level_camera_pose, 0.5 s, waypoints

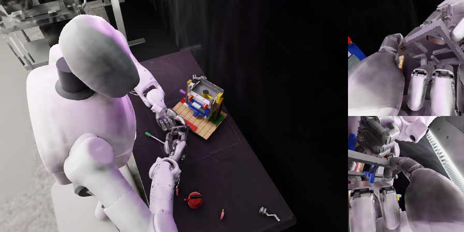R -17 943 553, -33 9 94, -89 -37 -27, 3, tips -43 -88 189, -42 -98 190, -27 -77 96, -7 -80 91, 11 -88 81. L 29 959 576, 61 -25 -75, -14 90 -41, 57, tips -55 62 196, -55 131 197, -27 77 97, -6 80 92, 12 87 83. Camera 1063, -1 83 56, 100 1 0
R496736388467509594411463473003t500500500i500500500m500500500r500500500l500500500 L507740394561475425486590459057t500500500i500500500m500500500r500500500l500500500

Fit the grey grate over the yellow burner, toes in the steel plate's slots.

R496736388467509594411463473000 L508740394561475425486590459036t502505499i502494499
